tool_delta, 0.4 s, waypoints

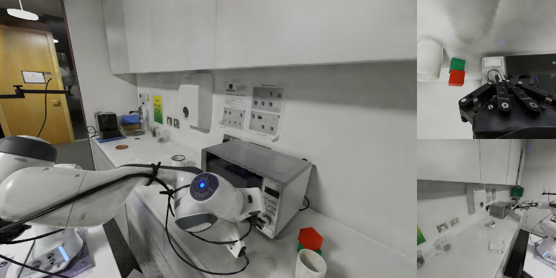R 187 457 488, 57 69 45, -62 -1 79, 0. Camera 571, 1 31 95, 100 -3 0

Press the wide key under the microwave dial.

R515484534497486498500
